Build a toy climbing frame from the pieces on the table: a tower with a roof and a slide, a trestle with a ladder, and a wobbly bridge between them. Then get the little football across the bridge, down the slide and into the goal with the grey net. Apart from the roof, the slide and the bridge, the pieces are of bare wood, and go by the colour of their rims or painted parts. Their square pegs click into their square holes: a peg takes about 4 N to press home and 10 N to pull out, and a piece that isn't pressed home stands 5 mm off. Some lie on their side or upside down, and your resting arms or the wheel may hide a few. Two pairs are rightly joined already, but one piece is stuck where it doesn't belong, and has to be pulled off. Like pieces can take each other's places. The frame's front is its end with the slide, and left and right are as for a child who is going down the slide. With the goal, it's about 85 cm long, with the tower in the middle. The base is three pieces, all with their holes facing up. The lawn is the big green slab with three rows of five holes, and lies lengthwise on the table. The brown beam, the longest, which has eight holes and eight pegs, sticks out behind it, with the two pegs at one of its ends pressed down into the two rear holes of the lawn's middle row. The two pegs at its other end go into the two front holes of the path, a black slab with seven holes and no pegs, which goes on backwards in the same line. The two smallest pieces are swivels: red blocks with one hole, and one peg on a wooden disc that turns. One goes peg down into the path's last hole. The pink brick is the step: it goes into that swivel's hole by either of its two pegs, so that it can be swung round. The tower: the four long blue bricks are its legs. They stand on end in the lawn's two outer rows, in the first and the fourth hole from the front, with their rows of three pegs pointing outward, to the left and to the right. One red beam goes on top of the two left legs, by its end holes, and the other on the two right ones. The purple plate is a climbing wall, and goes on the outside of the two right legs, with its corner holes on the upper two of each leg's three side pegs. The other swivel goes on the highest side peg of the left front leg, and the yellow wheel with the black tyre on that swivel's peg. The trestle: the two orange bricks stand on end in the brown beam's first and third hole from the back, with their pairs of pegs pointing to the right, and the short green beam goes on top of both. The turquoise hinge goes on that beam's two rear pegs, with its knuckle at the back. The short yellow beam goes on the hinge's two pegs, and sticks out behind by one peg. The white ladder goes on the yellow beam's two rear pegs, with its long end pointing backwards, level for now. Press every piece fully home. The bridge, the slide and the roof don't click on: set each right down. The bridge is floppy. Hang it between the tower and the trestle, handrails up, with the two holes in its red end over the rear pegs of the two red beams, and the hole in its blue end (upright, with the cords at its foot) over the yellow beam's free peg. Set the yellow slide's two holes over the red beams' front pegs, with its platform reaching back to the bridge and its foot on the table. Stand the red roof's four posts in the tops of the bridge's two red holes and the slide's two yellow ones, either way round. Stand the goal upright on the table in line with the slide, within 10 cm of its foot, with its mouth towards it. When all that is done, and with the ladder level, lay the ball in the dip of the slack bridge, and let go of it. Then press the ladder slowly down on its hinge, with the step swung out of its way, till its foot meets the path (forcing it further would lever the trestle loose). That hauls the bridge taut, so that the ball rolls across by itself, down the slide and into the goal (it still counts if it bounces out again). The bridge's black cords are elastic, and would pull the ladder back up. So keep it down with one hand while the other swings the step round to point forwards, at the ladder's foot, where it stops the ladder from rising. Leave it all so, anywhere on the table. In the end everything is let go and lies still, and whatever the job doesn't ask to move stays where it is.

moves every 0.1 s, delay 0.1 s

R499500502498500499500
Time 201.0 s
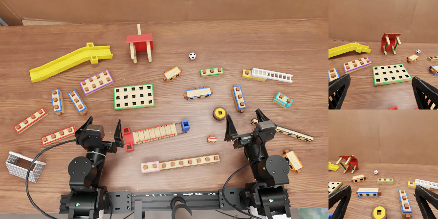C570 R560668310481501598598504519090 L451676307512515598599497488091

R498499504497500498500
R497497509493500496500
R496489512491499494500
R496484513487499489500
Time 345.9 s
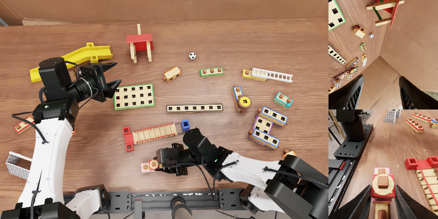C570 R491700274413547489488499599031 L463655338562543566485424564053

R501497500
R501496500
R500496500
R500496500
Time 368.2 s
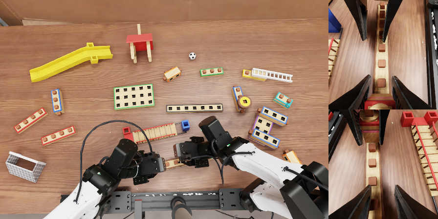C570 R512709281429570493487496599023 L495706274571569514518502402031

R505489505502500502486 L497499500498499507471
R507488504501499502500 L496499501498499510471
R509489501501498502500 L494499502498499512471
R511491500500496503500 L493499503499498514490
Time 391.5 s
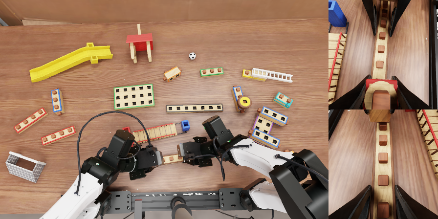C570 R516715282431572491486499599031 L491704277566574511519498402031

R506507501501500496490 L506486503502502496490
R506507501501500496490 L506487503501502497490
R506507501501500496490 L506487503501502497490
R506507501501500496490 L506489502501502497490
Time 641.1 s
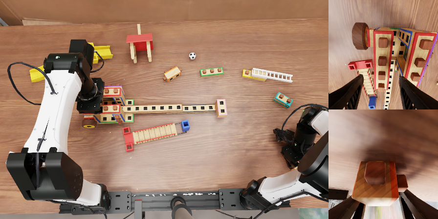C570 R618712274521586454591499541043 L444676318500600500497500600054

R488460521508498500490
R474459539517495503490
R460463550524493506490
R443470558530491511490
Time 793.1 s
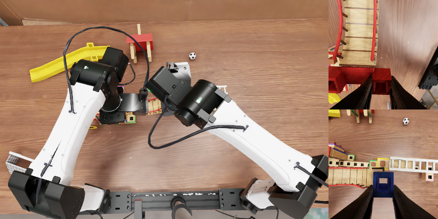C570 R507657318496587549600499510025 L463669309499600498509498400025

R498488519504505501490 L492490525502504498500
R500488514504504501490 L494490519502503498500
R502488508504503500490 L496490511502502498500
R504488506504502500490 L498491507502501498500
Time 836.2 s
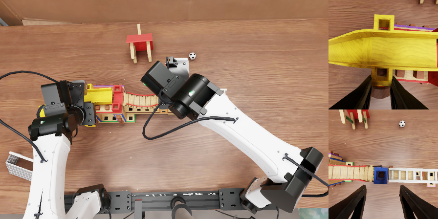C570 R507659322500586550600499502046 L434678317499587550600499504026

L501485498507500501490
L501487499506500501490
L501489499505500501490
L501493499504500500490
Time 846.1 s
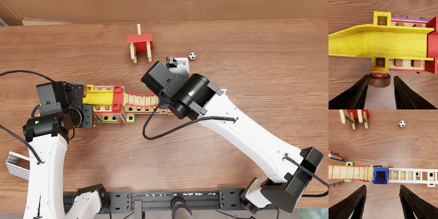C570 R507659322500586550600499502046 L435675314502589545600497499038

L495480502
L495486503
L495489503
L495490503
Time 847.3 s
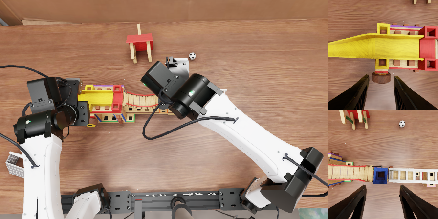C570 R507659322500586550600499502046 L433670314502588547600498499038

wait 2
R509496500498501500500 L505497509501500501500
R519492500496503500500 L509494519502500502500
R539486496491505500500 L518491540505498503505
R554478494488506502500 L524492557507495504505
R565478489486506506500 L530497567509492503505
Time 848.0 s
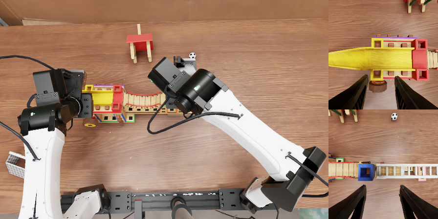C570 R519658321508591540600493496046 L439666325502585553600500495042

R567482484485505509500 L532502570510489503500
R562496479485505511500 L535508569510488502500
R555511476484504512500 L536511568511487501500
R538519477486501510500 L537516565512488499505
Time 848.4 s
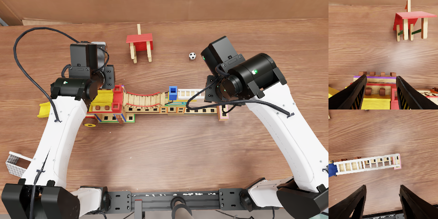C570 R544654317504596526598500483046 L453666351499576564600502500045

R523518482489500509500 L538520562512488499505
R507511488493497507500 L534525551510490499500
R499505492496497505500 L529528542508492500500
R497502494498497504500 L517528529505494501500
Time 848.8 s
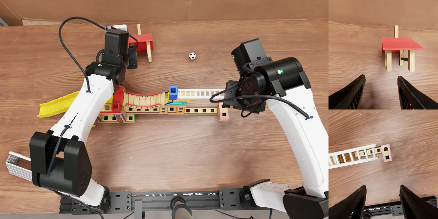C570 R551658314500598518598503480046 L464672369496568573600499505049

R498502495499498503500 L510526522503495501500
R499501495 L502521514501496501500
R500501496 L499517510500497501500
R500501498 L499511506501497501500
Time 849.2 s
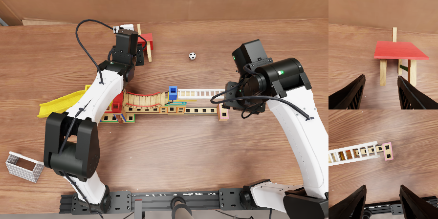C570 R550658313498598517598505482046 L467679375494566575600499508049

L500507505501497501500
L501507503
L500508502
L500508502
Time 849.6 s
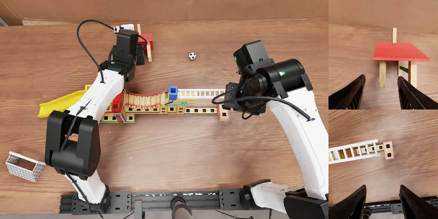C570 R550659312497599517598506483046 L467679376494565576600499508049

L500508502
L500507502
L501503501
hold
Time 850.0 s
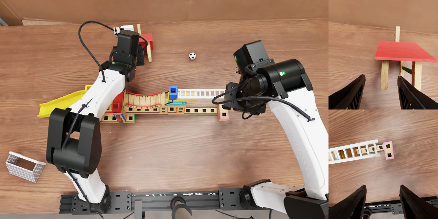C570 R550659312497599517598506483046 L466681377492565575599500511049

L503499500
L503499500
L502500500
hold
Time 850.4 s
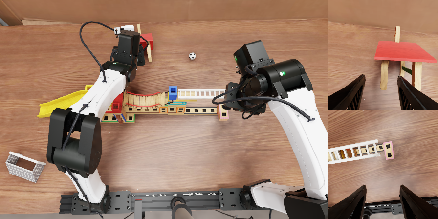C570 R550659312497599517598506483046 L466681377491565575599500511049

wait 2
L501502501
L502505502500502500500
L503511505
L503516507499503500500
L502521508498503500500
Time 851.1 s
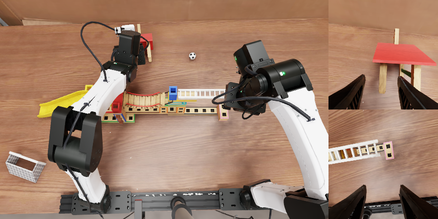C570 R550659312497599517598506483046 L467682378492564577599500511049

L502521509498504500500
L500517508499503500500
L499514507
L499509505
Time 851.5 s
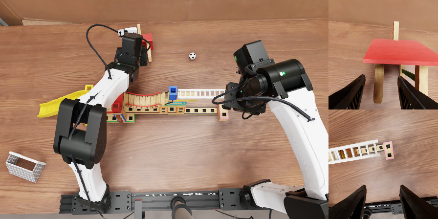C570 R550659312497599517598506483046 L468689381493564576600500509049

L498507504
L498503502
L498501501
L498501501
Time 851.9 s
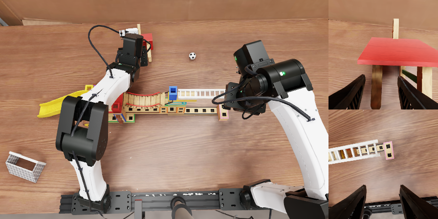C570 R550659312497599517598506483046 L469691382493565576600500509049

L498501501
L498501501
L498501501
L497501501500501500460
L496501501500500500460
L497502500500500500474
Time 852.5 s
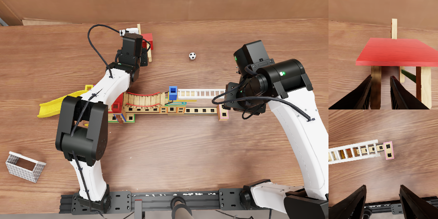C570 R550659312497599517598506483046 L468691382494564576600500508013

L500502499499500500488
L500501499499500500488
L499501499500500500488
hold
L499501499
L499501499
hold
hold
L499501499
L499501499
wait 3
L500501498
L500501498
L500501498
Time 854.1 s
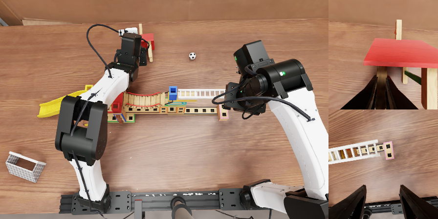C570 R550659312497599517598506483046 L468691382495564576600500507013

L500501498
hold
L500501498
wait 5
L500498500
L501494501501500499490
L503485498501501500490
L505476494
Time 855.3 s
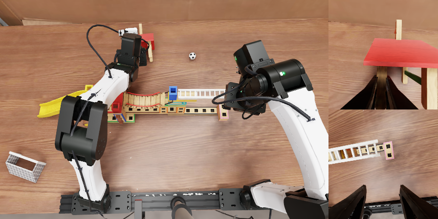C570 R550659312497599517598506483046 L468691382495564576600500507013

L512460489502506504490
L519445488505511508490
R497497508500502503500 L533433489509521517490
R494493515501505506500 L545427490513530525490
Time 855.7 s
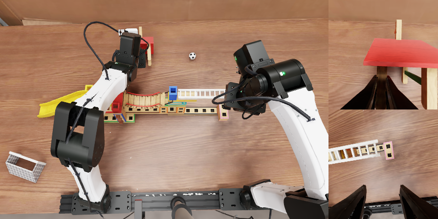C570 R550659312497599517598506482046 L469686377495568574600505502013

R486487536503510514500 L551431490515537532490
R479482553504514521500 L549437490517539537490
R474484567504518528506 L549444487518539540490
R470487571503520532506 L550450485520539541490
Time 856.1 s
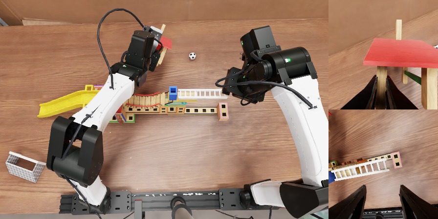C570 R548655324486596523594521472048 L484672372506561579588534467013

R469491574501519535505 L549459482520534537490
R468495573499518537500 L546468481519530532490
R471501570499515537500 L535475485515520522490
R472505566498513537500 L525478489512513513490
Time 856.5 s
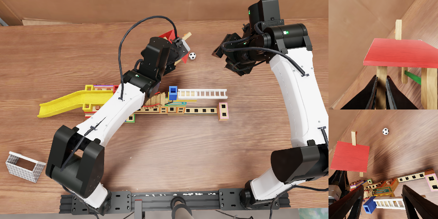C570 R540653354458583538571556456053 L501665366519552584551568447013

R475509553497508531500 L514478495510506506490
R477513542496504525500 L508476498508503502490
R476514528496501517500 L506475500507501500490
R475514520497499512500 L506474500507501499490
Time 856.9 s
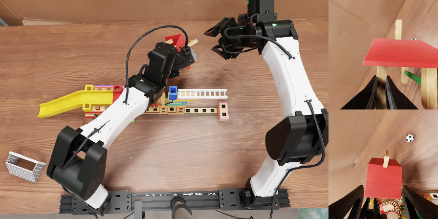C570 R534657369443570543552571452053 L503666365520551584543572446013

R480511513497499507500 L506474500507500498490
R483511508497499504500 L506474500507500498490
R486510505497498502500 L505477500506500498490
R488507504498498502500 L503484501504500498490
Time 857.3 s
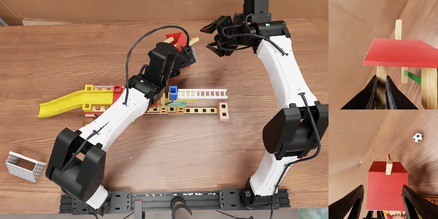C570 R532659373439567543546574451053 L504663364520548585543574448013

R490507504 L501491502
R491506503 L501494502
R491506503 L502494502
R491506503 L502495502
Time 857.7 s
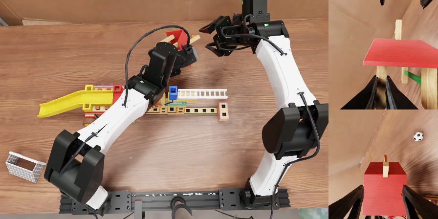C570 R531660373439567543546574450053 L504661364520546586544575450013

R492504503 L502495502
R494500503 L501496502
R497496502 L501498501
R499496501
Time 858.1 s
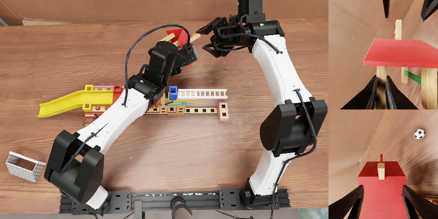C570 R529662373438567540546573450053 L504660365521545587544575451013

hold
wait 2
R499501502
R498503503
R495507506501501500500
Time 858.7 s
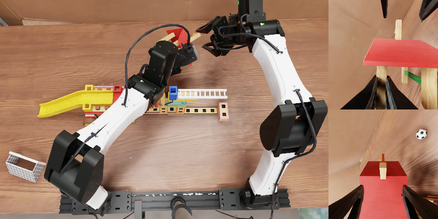C570 R529661374437566541546574450053 L504659365521545587544575451013

R493512508
R491517507
R491523507497501498500
R493522507498502498500
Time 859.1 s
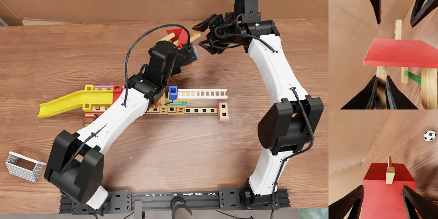C570 R525662376436564542545576453053 L504659365521545587544575451013

R494518507499502498500
R498514504498502498500
R500515502497502497500
R502513502497503497500
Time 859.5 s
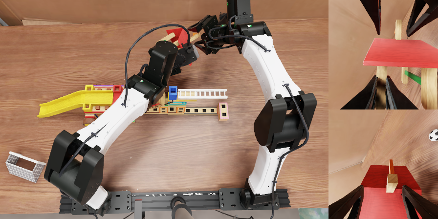C570 R522666378435564542545576453053 L504659365521545587544575451013

R503509502498503497500
R504506501499502498500
R504506501
R504506501
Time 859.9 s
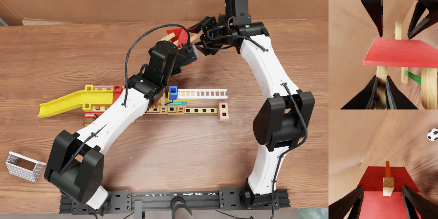C570 R522667379436564542545575452053 L504659365521545587544575451013

R504506501
R504505501499502498460
R503505500499501498460
R503505500499501499468
R502503500499500499485 L500502500
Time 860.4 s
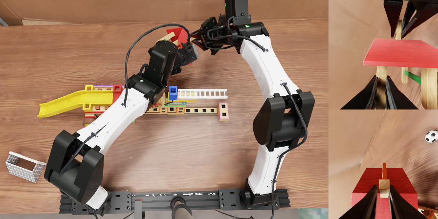C570 R522667379437565542545575452013 L504659365520544587544575451013

R501503499500500500490 L500503499
R501503500500500500490 L500503499
R501503499499500500490 L500503499
R501503499 L500503499
R501503500 L500503499
R501503499 L500503499
R501503499 L500503499
R501503499 L500503499
R501503499 L500503499
R501502499 L500503499
R500502499 L500502499
L500502499
L500502500
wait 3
L500501500499500500525
L500501500499500500525
